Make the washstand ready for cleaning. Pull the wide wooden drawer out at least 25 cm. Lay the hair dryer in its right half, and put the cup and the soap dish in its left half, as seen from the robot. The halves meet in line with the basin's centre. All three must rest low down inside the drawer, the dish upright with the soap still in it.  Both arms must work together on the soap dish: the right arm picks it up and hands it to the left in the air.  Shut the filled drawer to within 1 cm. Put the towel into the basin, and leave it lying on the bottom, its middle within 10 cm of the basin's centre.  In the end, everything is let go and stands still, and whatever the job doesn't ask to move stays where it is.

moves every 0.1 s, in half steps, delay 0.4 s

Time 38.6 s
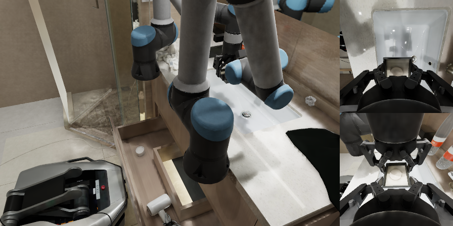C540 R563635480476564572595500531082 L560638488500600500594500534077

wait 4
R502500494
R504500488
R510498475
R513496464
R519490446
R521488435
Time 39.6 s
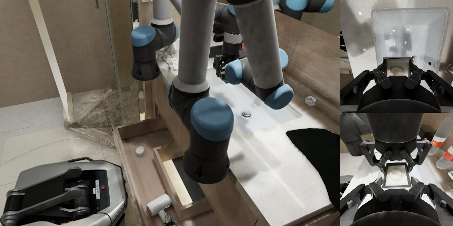C540 R563636479476565572595500531085 L560638488500600500594500534077

R517482445 L494500498
R511478463 L491500495500502500490
R507478478 L477500490500506500490
R508482481 L470502484500510500490
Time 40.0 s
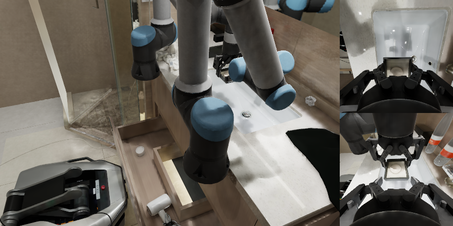C540 R566634472476565572595501532085 L560638488500600500594500534077

R504484485 L452502477500516500490
R502482491497500500500 L442504470500518500490
R497480498496498502500 L420504460500526500490
R494480501492496504500 L404506450500530500490
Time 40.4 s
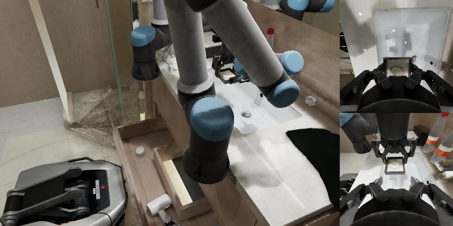C540 R568631465476564572595501532085 L558638487500600500595500532077

R489482507492496504500 L383508442498540499490
R487484510492496504500 L371510437498544499490
R486486515492498504500 L362516436500548500490
R486488515492496504500 L362518436500548500490
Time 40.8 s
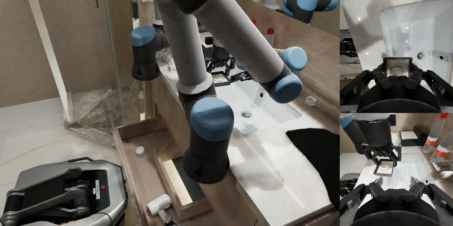C540 R568628463475566571595502532085 L546639481500600500598500519077

R486490515492498504500 L364528437500550500490
R486492515492496504500 L364534440498552499490
R486492515492498504500 L371556445500552500490
R486492517492496504500 L376570451500550500490
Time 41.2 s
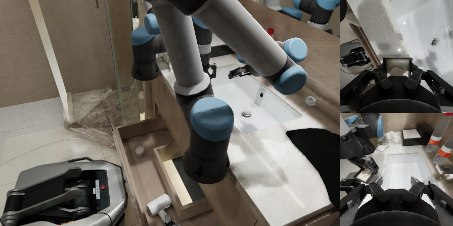C540 R566625465471568567594506534085 L522641469500600500600500490077

R486492517493498502500 L394600463500544500490
R485494519492498501500 L407614473500542500490
R477490530488498503500 L427634486500538500490
R468488541481496505500 L433636491500536500490
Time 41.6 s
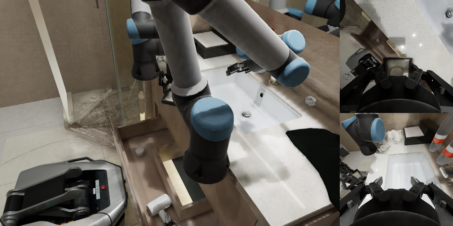C540 R563623468469571563593510535085 L498649458500600500591500459077

R453484560475498506500 L444642500500532500490
R447484571471500505500 L448642505500530500490
R440484580472502503500 L455646513500528500490
R442484581470504502500 L455646516500528500490
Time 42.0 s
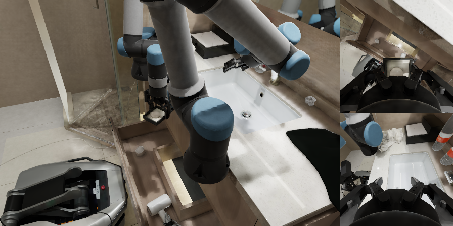C540 R560622472467575558592514535085 L482670453500600500577500436077

R440486580473506499500 L460646522500528500490
R442488581474508497500 L461644528500528500490
R440490580475510496500 L464644536500526500490
R442490581477512494500 L465644539500524500490
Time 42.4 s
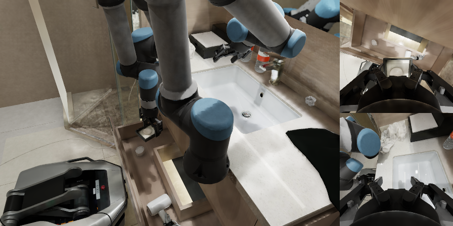C540 R551619485465583544592523532085 L472697454500600500564500423077

R442490581478514493500 L471644541500522500490
R442492581479516491500 L474644543500522500490
R440492580482518491500 L479640540500518500490
R440492580483518489500 L483636535500516500490
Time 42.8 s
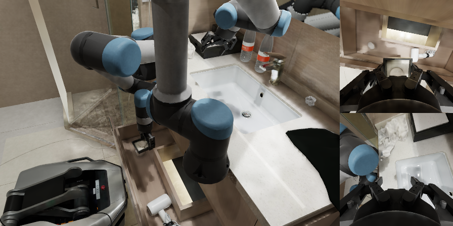C540 R540616500468589531594525523085 L465723459500600500549500413077

R438492579484518488500 L491614521500510500490
R439494582485520486500 L496598512
R438494579488520486500 L498572503
R440494580491522485500 L499560502
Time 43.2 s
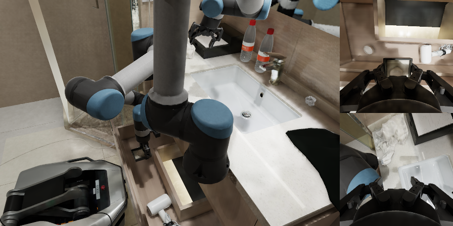C540 R530614515477594523597522510085 L461750467500600500538500407077

R438494579491522485500 L500536500
R438496579492524484500 L500526500
R443498570494520485500 L500510500
R450498560497518488500 L500506500
